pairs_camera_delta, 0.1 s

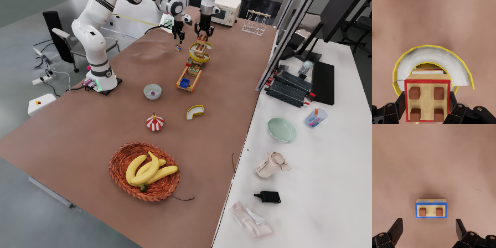R -70 -723 1472, -7 59 81, 61 67 -44, 82. L 123 -632 1252, -7 59 81, 93 33 -16, 64. Camera 851, 7 -59 -81

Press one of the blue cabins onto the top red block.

R: position x=+0 y=+0 z=+0 rotation rx=+0.0 ry=+0.1 rz=+0.0 grip=-1 | L: position x=-5 y=+6 z=+0 rotation rx=+0.2 ry=-0.5 rz=-1.5 grip=-40
